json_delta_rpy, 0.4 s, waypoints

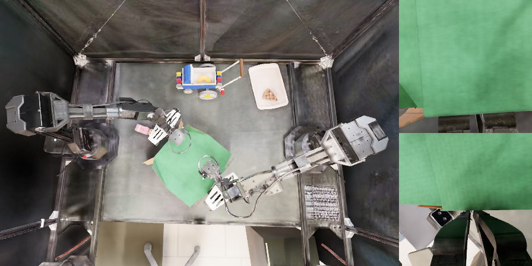R -191 -41 122, -15 41 -90, 62 -67 -40, 0. L 37 116 67, -23 -26 -94, -78 62 1, 0. Camera -144 -1 987, 21 1 -98, 2 -100 -1

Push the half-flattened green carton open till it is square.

{"right": {"position": {"x": 4.4, "y": 0.0, "z": -1.7}, "rotation": {"roll": 0.0, "pitch": -0.7, "yaw": 0.0}}, "left": {"position": {"x": -1.9, "y": -1.2, "z": 3.2}, "rotation": {"roll": -0.1, "pitch": 0.5, "yaw": 0.4}}}
